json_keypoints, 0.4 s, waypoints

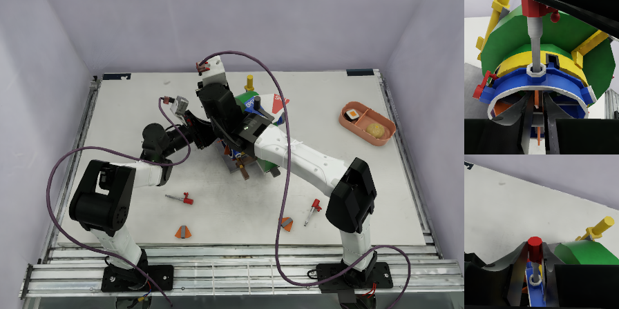R 425 76 296, 95 21 -24, 25 -96 12, 16. L 382 65 199, 50 -86 12, -78 -38 50, 11. Camera -165 18 971, 51 2 -86, -1 -100 -2
{"right": {"points": [311.4, 50.3, 324.9, 420.4, 93.4, 293.4, 429.4, 58.4, 297.7]}, "left": {"points": [322.0, 168.3, 184.2, 369.8, 59.4, 206.4, 394.3, 71.5, 190.7]}}

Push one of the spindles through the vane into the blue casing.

{"right": {"points": [307.0, 47.7, 315.5, 417.2, 84.8, 284.4, 422.5, 65.7, 286.8]}, "left": {"points": [322.3, 168.4, 184.2, 374.5, 61.7, 203.7, 390.0, 69.3, 193.7]}}
